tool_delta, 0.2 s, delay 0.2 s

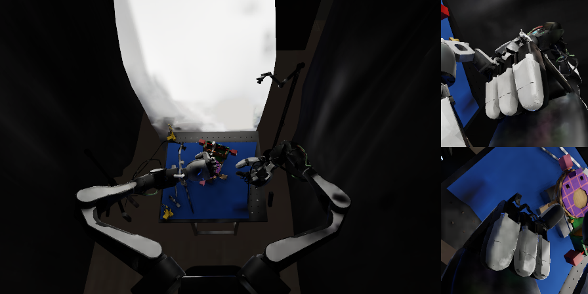R 78 1037 529, -85 21 48, -1 -92 39, 21, tips 47 98 66, 49 50 71, 27 75 4, 40 74 -11, 54 71 -26. L -47 1018 571, 45 79 42, 89 -36 -27, 21, tips 30 -98 70, 28 -53 73, 13 -73 13, 26 -76 -3, 41 -77 -15. Camera 1206, 0 85 53, 100 0 0

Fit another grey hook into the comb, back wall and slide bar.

R496500498489516470506t500499500i500501500 L551482528512487470479t500499500i500501500m500500500
